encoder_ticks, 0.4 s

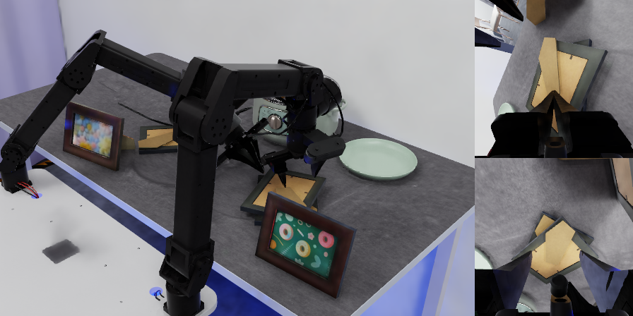R joints -1 98 82 -66 -5 114, 343 -295 128, 15 8 -98, -90 41 -11, 67. L joints -45 131 104 -18 29 88, 367 -168 85, 10 -77 -63, -53 49 -69, 0. Camera -496 -897 772, 63 59 -50, 68 -73 1
2040,3158,2980,1298,1992,3340,67,1541,3539,3231,1842,2377,3054,0

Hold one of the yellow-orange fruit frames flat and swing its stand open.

2042,3172,2848,1533,1836,3509,70,1541,3558,3249,1853,2385,3050,0
